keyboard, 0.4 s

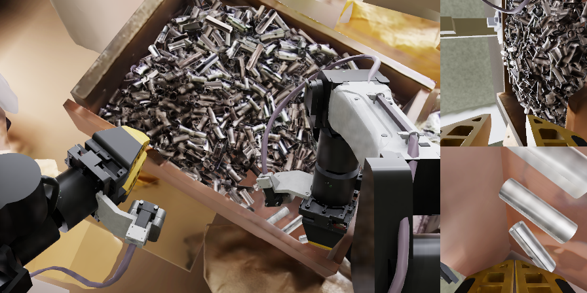R 152 702 133, -3 81 -59, 43 54 72, 0. L -102 552 220, 63 34 70, -23 94 -25, 27. Camera 702, 0 93 37, 100 0 0

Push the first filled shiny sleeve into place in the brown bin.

R> d3 f5 s2 k1 q1 l1
